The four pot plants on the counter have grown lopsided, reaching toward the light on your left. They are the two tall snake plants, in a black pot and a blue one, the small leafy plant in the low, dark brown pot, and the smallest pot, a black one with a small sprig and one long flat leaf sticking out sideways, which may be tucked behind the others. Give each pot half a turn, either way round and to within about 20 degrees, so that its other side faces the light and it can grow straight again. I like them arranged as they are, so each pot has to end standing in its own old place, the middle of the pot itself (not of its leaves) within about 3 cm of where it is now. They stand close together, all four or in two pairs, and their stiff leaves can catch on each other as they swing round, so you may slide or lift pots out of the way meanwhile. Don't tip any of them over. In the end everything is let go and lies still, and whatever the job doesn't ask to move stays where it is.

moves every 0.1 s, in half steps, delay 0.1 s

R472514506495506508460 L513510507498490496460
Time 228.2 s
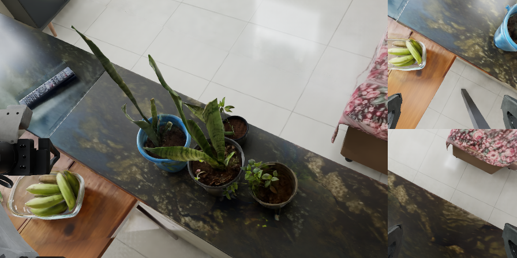C559 R601660325504588548600500492090 L394662337505589545600498493090

R447526512491512517460 L525522512496480494460
R433536513488518523460 L533526516495474492465
R431544511484524525478 L535522512497466492484
R431546511482530525488 L533514510500460494492
R435542511481532521500 L529512508502460494500
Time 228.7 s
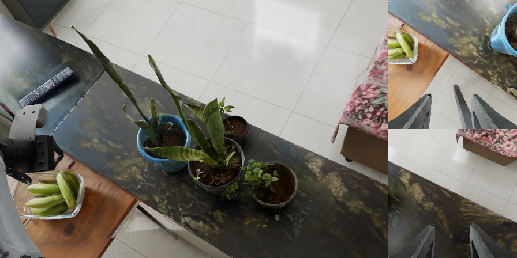C559 R590665327496590543599510488031 L400668339505591541600493503035

R434544509481534519500 L529514508502458494500
R434546507479536519500 L529518508502456494500
R438546504481536517500 L529516508502458494500
R436546504481538515500 L529516508504458494500
R434548503481538513500 L527516508506456494500
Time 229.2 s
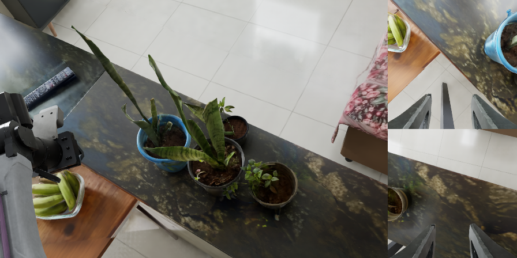C559 R574672329490594533594520472030 L408674340501592538597489523035

R438544500481536511500 L526516506506456494500
R438546498481538509500 L529516508506456494500
R436548496480540507500 L529516510508456493500
R438548496482540505500 L527516510508458493500
R437550494482540505500 L527518510507456491500
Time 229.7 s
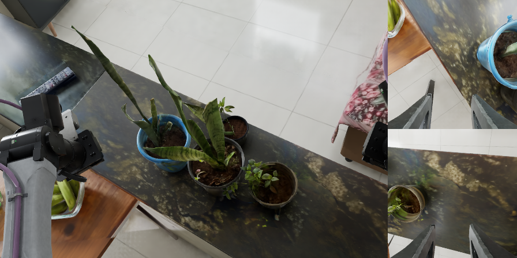C559 R559680329488596524586522454030 L417680342498593537589485543035

R439550492484542503500 L527518514509456491500
R441548492484540501500 L527518514510458493500
R439548490486542499500 L531518516512458493500
R439550490486544499500 L531518520511456491500
R441548488488542499500 L531518520511458491500
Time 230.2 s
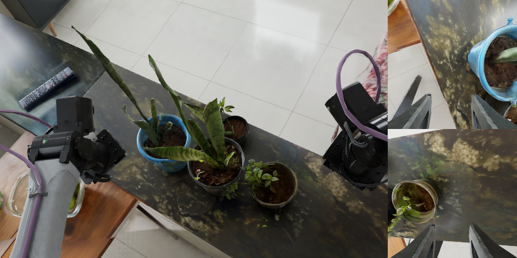C559 R544689328488598517574520436030 L425686344495593537578480560035

R441548488490544499500 L534522522511456491500
R441548486492546497500 L536528526511456491500
R443548486492544497500 L536532526509458489500
R441548484494544496500 L524546530507464491500
R443546488496544496500 L514554531508472495500
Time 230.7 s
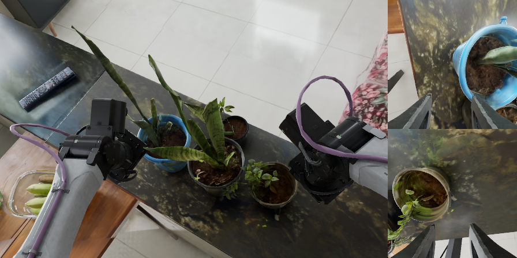C559 R529698325489599513559517421030 L435692347494591540563472573035

R447540490498542496500 L506556532506478498500
R464528495500534496500 L502540526506484500500
R480526501502526496500 L500516522508488501500
R490526507504520496500 L497502514506492502500
R495532508504516494500 L495498508504494504500
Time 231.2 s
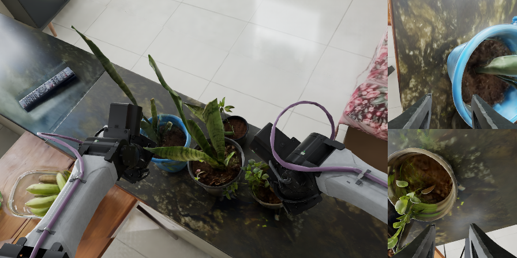C559 R519705323490599513543516411030 L437701351493591541555469578035

R498538502501512492500 L492500503500496504500
R504538496499508492500 L492502501
R508536495497506490500 L492502501
R508532495497506490500 L494502500
R506532496497506490500 L496500500
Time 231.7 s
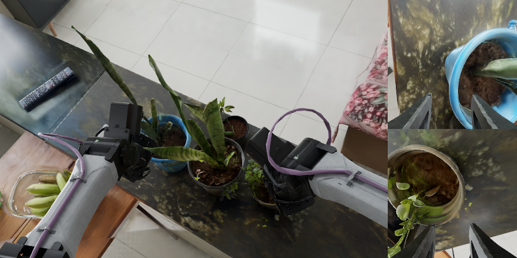C559 R517708325490598515538518409030 L437701352491590542554469578035

R506532494497506490500
R509528491497504490500
R513524491497504490500
R515520491497502490500
R515516491497502490500
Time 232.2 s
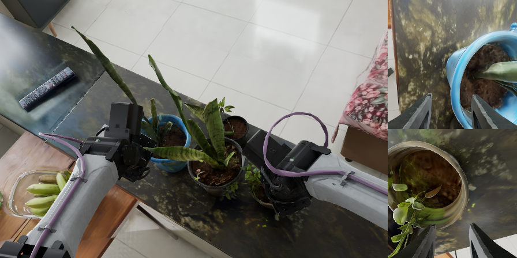C559 R515711325489598516536519409030 L436701352490590542554469579035

R515516491497502488500
R515514491497502488500
R515514491497502490500
R513510491497500492500
R512506493498500494500
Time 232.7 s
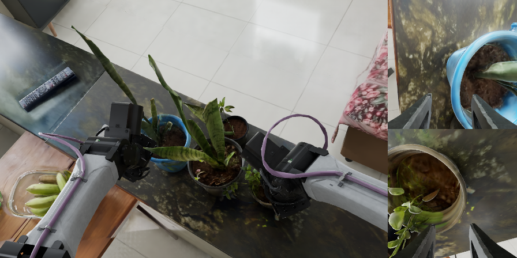C559 R516712325491598516536518409030 L436701352490590542554469579035

R506502496
hold
hold
hold
hold
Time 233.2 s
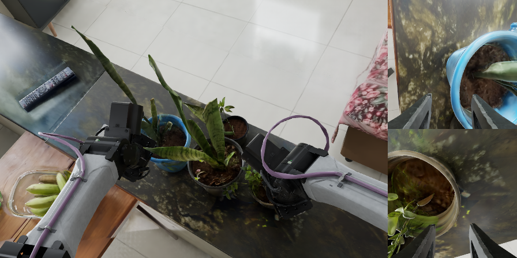C559 R517713324494599515537516408030 L436701352490590542554469579035

R506512498 L502514506
R512524495500502500500 L505528512
R510534499 L505534516
R499528508 L505534516
R489520519506502506500 L503532510
R489518519506502506500 L503528508
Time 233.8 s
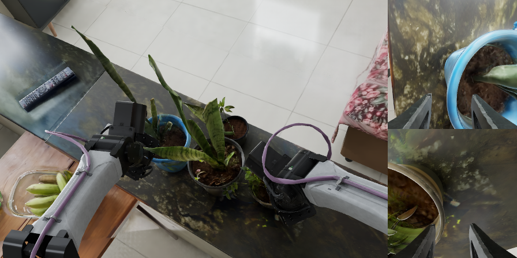C559 R520719322497599513537513408030 L437704354490591541554470579035

R493512517504502506500 L500522504
R495510514504502506500 L500522504
R493512515504502506500 L500526502
R493516515 L500530502
R495518514 L500532504
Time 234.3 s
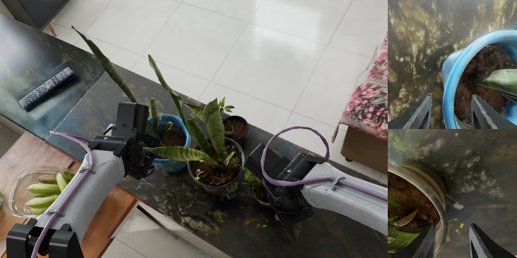C559 R519722323496599514537514408030 L438707355490590542554469578035

R495512512502502504495 L500524502502500500494
R495504512502502504495 L500518500502500500494
R495500510 L500514498
R495498510 L498510498
R495498510 L498510496
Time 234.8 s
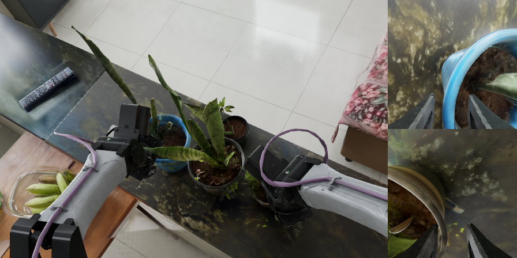C559 R519724323496599514537514408026 L438709356490590542554469578030

R495498510 L498512496
R495498508502500504494 L498510496500500500492
R496496506502500504494 L500504498500500500492
R498498506
hold
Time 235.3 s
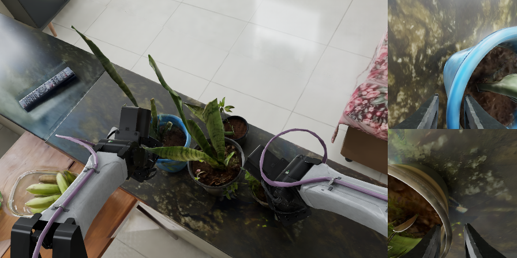C559 R518724324495599515537516408021 L438710355490590542554469578022

hold
hold
R500498498500500500480 L500500500500500500477
R500498496500500500480 L498500500500500500477
R500498496498498500493 L498500496498500500487
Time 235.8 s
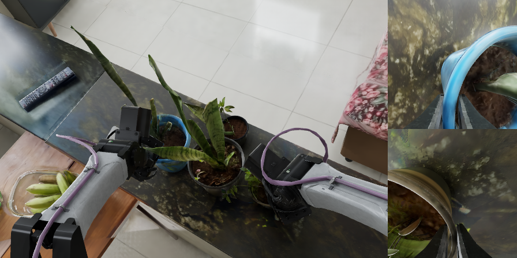C559 R518724324494599515536516408007 L438710356491590543554469578013

R500498498500498498495 L500500496498500500488
L500500496498500500488
hold
hold
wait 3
R519486491500484500496 L486498505498512500490
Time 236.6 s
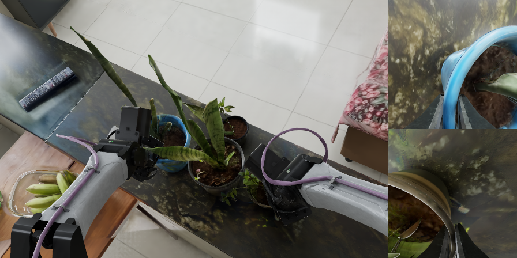C559 R518724324494599515536516408005 L438710356490590543554469578012

R537476481500468500496 L473496514498524500490
R550476470500454500496 L461496521500534500490
R558478470500448502496 L454498527500538500490
R548478477504444506496 L452498533502542500490
R541480481507442510496 L451498542504542502490
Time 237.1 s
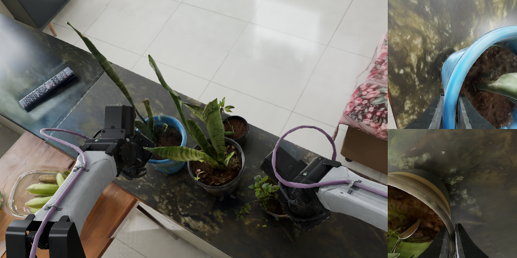C559 R526723320495599511551511415005 L434710357498591542564469571012

R535480486507440512496 L453498545504544502490
R531480490507440514496 L455498547506544502490
R528480492507438514496 L457498547506544502490
R525480490509438515496 L459498549508544501490
R523480490509438515496 L461498549508544501490
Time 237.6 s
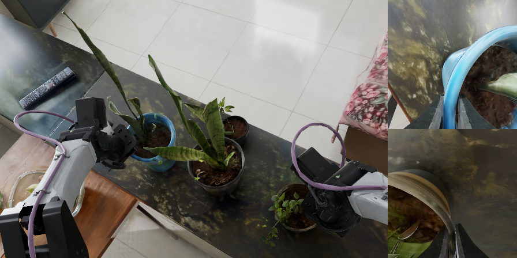C559 R539723314493600505579509439005 L425710362510591539580469551012

R523480488507438516496 L461498551508544501490
R521480490507438516496 L461498551508546499490
R519482489507436516496 L461500551510546499490
R519484485507436516496 L463500551510544499490
R517484485505438516496 L465500549510544501490
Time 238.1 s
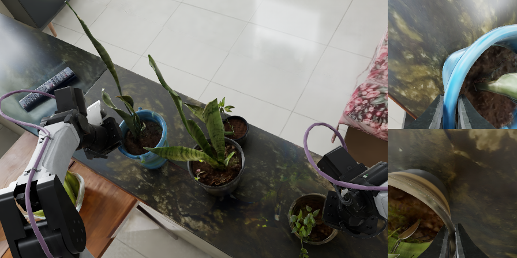C559 R548722310491600501595509469005 L418710368521591535590469529012

R505484490505454516496 L475500538510532501490
R501488492505458516496 L478500536510528499490
R497492490505462516496 L478500534510526499490
R499494488505464516496 L478500536508524497490
R495494490505470516496 L480500533508520497490
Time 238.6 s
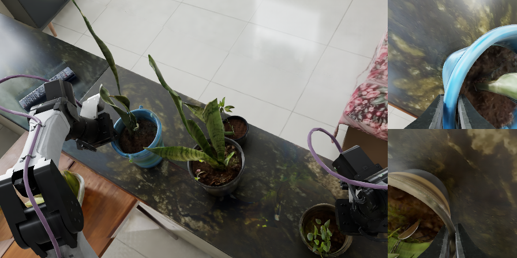C559 R553723308490599497599510496005 L414710372527591530594469511012

R490496497505480516496 L480500531510518497490
R484498501505488516496 L480500531510520499490
R480502503505494516496 L478500534510520497490
R480504503505498516496 L476500536510520497490
R480504503505500516496 L480500531510514497490
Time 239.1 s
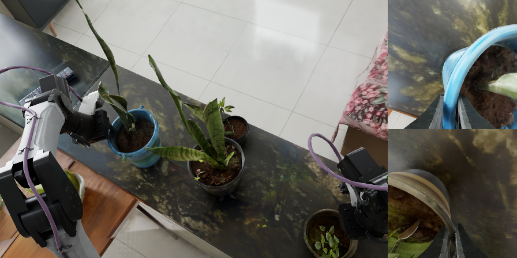C559 R555724306490599497599511506005 L412710375531591526595468499012

R482502501503500514496 L484500527510508499490
R484502501503500512496 L488500523510504499490
R484502501503500512496 L488500523510500499490
R484502501503500512496 L488500523510500499490
R484502501503500512496 L488500523510498497490
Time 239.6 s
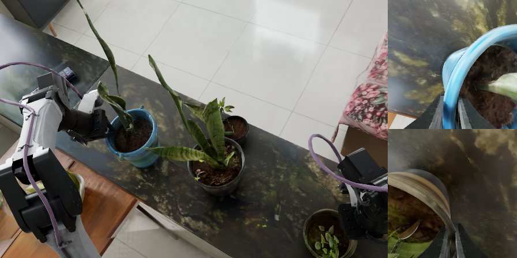C559 R554724307489599497599511506005 L412710375533591525594468494012

R484502501501500512496 L488500523510498497490
R486502499501500510496 L489500521508498499490
R490502499499500508496 L493498519508500501490
R494502498 L495498516506500502490
L497498514506500502490
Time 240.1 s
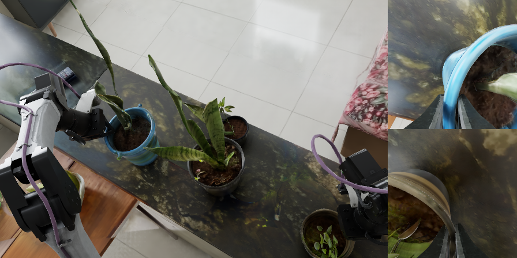C559 R553724306484599498598516506005 L410710377534590526594466494012

L499498510
L501498508
L502498504
hold
hold
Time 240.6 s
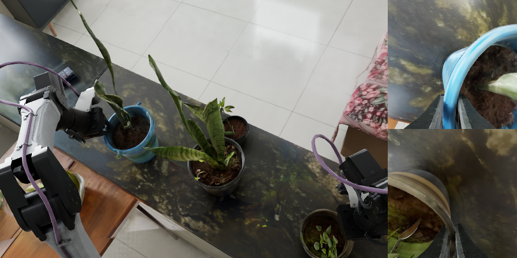C559 R552724306483599498598517506005 L409711378533590528594468493012

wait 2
L504500498
L504500498
L504500498
L504500498
L504500498
L504500498
L504500498
R500500502502500498525 L504500498500500498523
R500500502502500498525 L504500498500500498523
R502500502502500498518 L502500496498500500519
R504498502 L501500488
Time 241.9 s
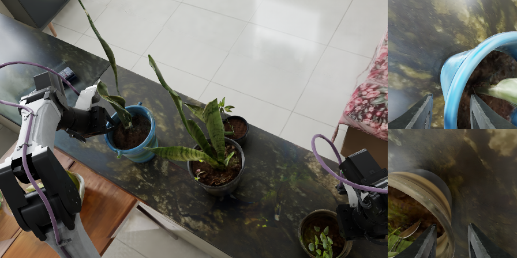C559 R552724306482598497598518506028 L410710380534589531594467492033

R504496502 L501502484492502503500
R504496502 L501502486492502503500
R508474501 L493478482494502502500
R512450503 L483456483
R516406503 L471422486
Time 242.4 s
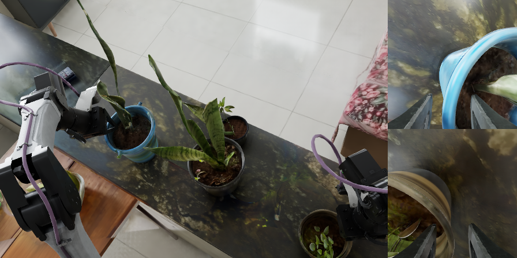C559 R552724306483598497598518506029 L410710378535589529594466493034

R522374504 L459398485
R497394510500510502500 L456402469500498504500
R471430512496520502500 L462420450498496502500
R457468509492526503500 L474444442
R443482516492534505500 L478440439500496506540
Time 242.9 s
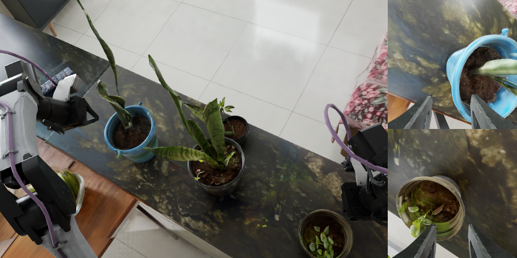C559 R550705312480598504598520502029 L403695376533589531594467496034

R434482529496540506500 L476432440507494512540
R430478537499540508500 L474432442509492515525
R425476543503542510500 L479454457507494512506
R421478546505544510500 L484478477503498508500
R423480545505542510500 L491500489
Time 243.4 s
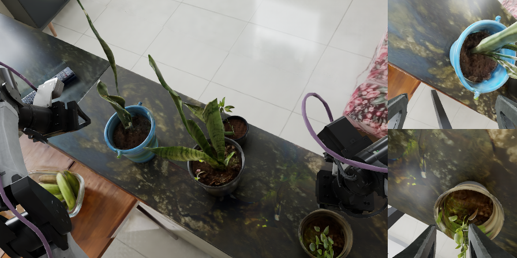C559 R538702317477597505596523483029 L399683367527589536596471500078

R419482548507544510500 L493506492
R419482548507546512500 L493506492
R421482546507544512500 L493506492
R417482546509544511500 L494504494
R415484548509544511500 L496502496
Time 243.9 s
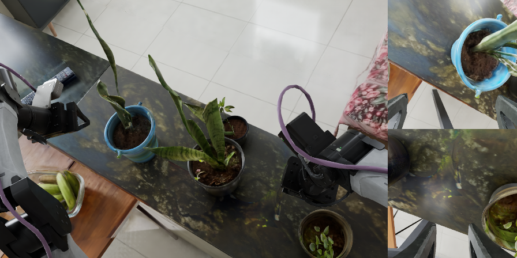C559 R522699323474596513588529463029 L399684366527590535596471500079

R417486544509542511500 L496500498
R417488544509544513500
R421488542509544513500
R427488539509540511500
R444490532509532509500
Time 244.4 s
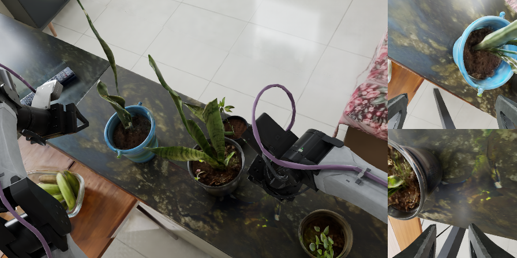C559 R507698329472594521578535447029 L398684366526590535596472500079

R460504529509526507500
R472514526506520506500
R474520526506514504500
R474520524506510504500
R475514522506508504500
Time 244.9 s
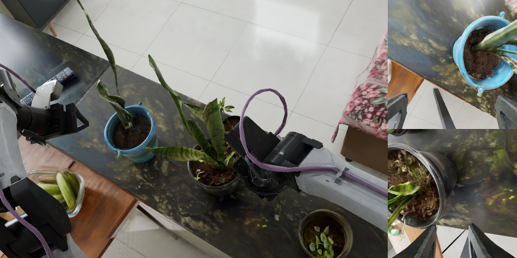C559 R500699332472592527569538438029 L398684366526590535596472500079

R477510520506508504500
R477508520506506502500
R477510518506506502500
R477510518506506504500
R481504515506506504500
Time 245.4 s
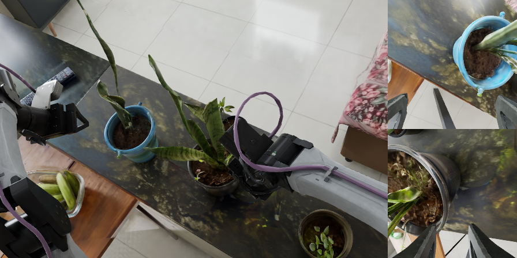C559 R497703334472592528566539436029 L398684366526590535596472500079

R485502513506504502500
R489502511506504500500
R489500511
R489500511
R491498511
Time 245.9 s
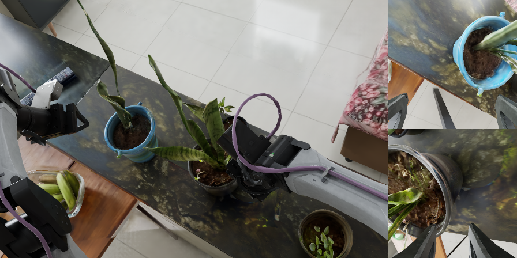C559 R496703335472592529566540436029 L398684366526590535596472500079

R493498509
R496498504
R496498504
hold
hold
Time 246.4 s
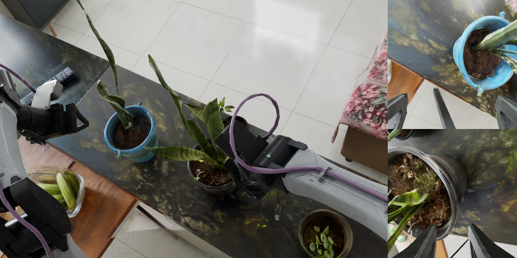C559 R495703336473591531565541436029 L398684366526590535596472500079

hold
hold
R496516502
R492530505498502500500
R488540505
R490542505498504500500
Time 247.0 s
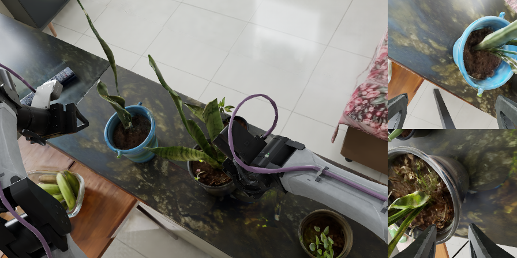C559 R494705337472591531564542436029 L398684366526590535596472500079

R492536503
R496532500
R500532500
R504534498
R504534498
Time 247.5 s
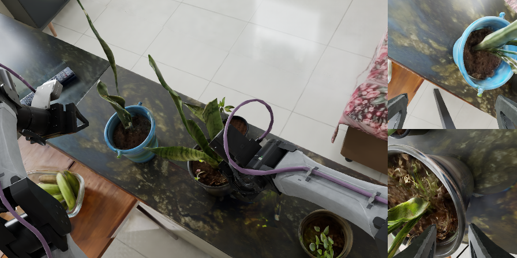C559 R491709339472590532563543435029 L398684366526590535596472500079

R506534498
R506530498
R508524495498500496495
R510520493498500496495
R510518493
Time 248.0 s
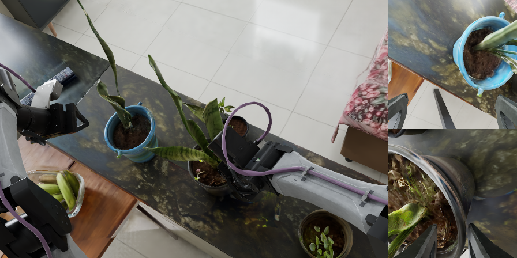C559 R491712340472590532563543435026 L398684366526590535596472500079

R510518493
R510516493
R510514493
R506508496498500498494
R504504498498500498494
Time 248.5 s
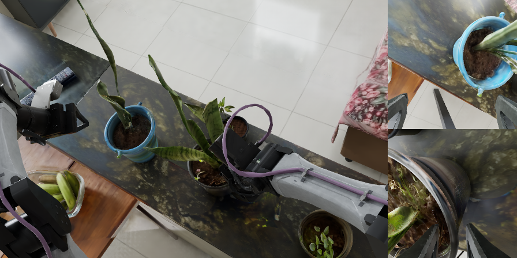C559 R492714339473591532563542435023 L398684366526590535596472500079

hold
hold
hold
hold
R500500500500500500481
R500498500500500500481
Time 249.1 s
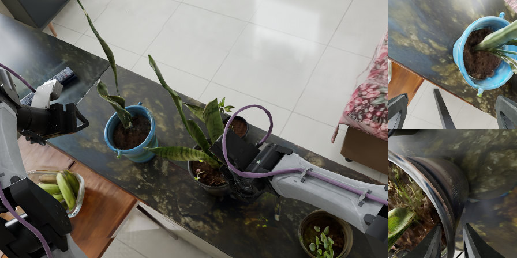C559 R492714339473591532563542435015 L398684366526590535596472500079

R502500500500500500491
R504500498500500500492
R504500498500500500492
hold
hold
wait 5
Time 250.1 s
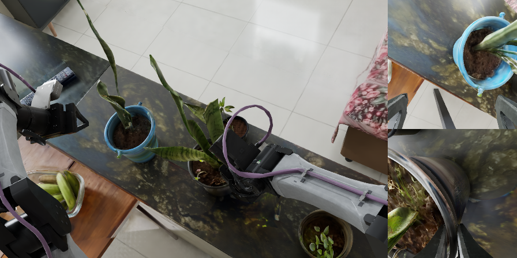C559 R492714339472591532563542435009 L398684366526590535596472500079

hold
hold
hold
R512494497498488498492
R524488496498476498492
R532488492498462498492
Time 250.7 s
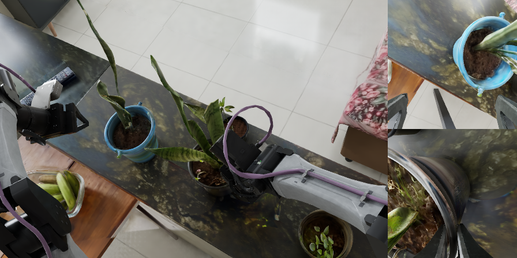C559 R492714339472591532563542435009 L398684366526590535596472500079

R539488491498454500492
R544488493498452500492
R544488495498452500492
R542488499500452500492
R542486499500450500492
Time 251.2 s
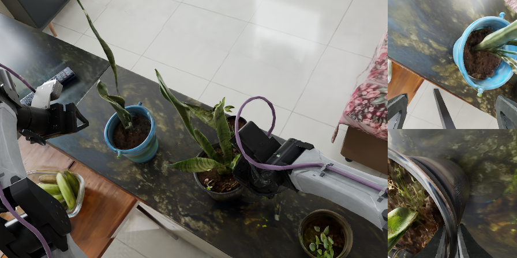C559 R498714338464590523578543454009 L398684366526590535596472500079

R544486499500450498492
R546486501500450498492
R546486501500450498492
R544486501500452498492
R542486501500452500492
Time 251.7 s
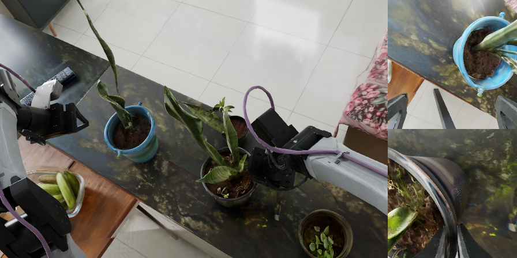C559 R504714338459590511588543479009 L398684366526590535596472500079

R538486503500452500492
R532486504498450502492
R524486506498452504492
R510486505498462506492
R508486501498462506492
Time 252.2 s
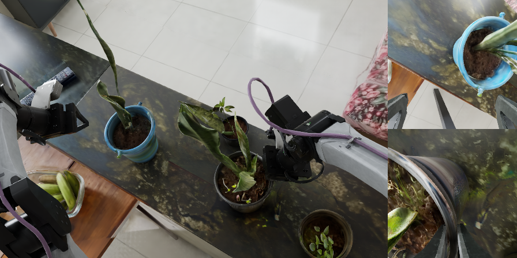C559 R512714338460592501592540503009 L398684366526590535596472500079

R508486501498460506492
R508486501498464506492
R510486499497460508493
R512486499497458508493
R508486499497466508493
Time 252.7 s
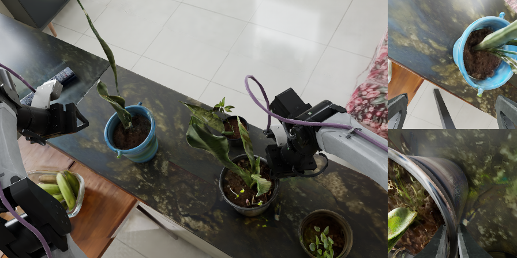C559 R514714339461592493589539522009 L398684366526590535596472500079

R504486498497476508493
R500486496495486508493
R496486496494490506493
R494486498494492506493
R494486498494494506493
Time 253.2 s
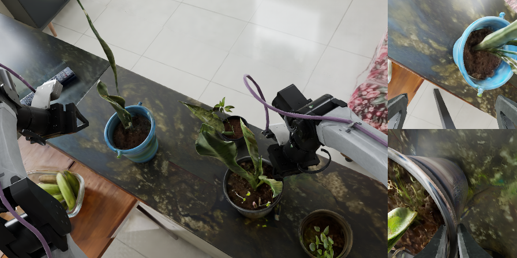C559 R516714339462592489587539531009 L398684366526590535596472500079

R494486496495498508493
R494486496495500508493
R494486496495502508493
R492486497497502508493
R490488497497502508493
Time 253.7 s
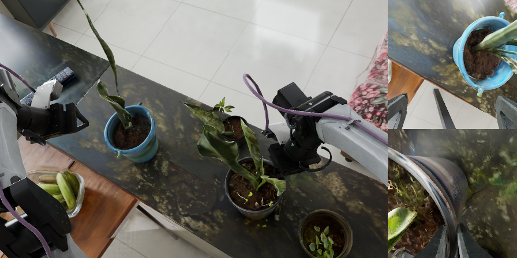C559 R517714339463592487586539533009 L398684366526590535596472500079

R488488497498502506493
R488488497498502506493
R488488497498502506493
R494488498498502506493
R500488500498500506493
R500488500500500506521 L521484487496490500460
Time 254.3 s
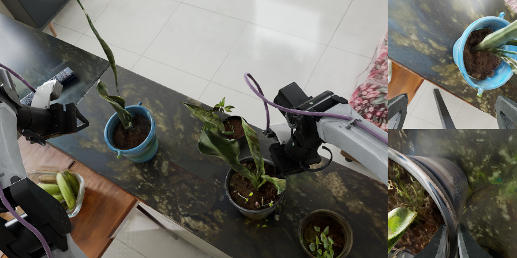C559 R517714339462592486586540532009 L398684366526590535596472500079

R498488500500500506521 L544466475492482501460
R496492506504498504515 L562452464488476501464
R511488517514498495500 L575442453486472503484
R517476521516496493500 L574442447486466503492
R524466524517496491500 L568450443484462503500
